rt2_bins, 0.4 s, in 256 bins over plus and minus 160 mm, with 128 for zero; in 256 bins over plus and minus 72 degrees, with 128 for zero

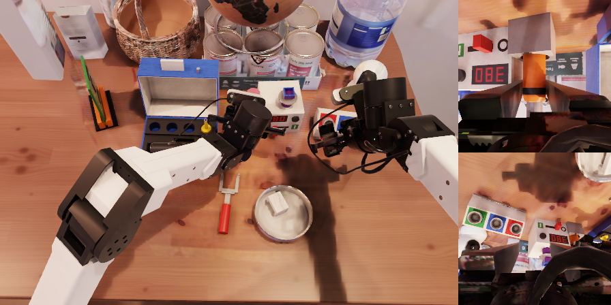R 408 -211 156, 54 19 -82, -34 94 0, 43. L 512 -46 79, 85 -17 -50, 20 98 0, 29. Camera 4 -3 778, 49 1 -87, 3 -100 1

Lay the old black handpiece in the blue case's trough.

0 128 128 128 128 128 128 127 128 128 128 128 128 128 127
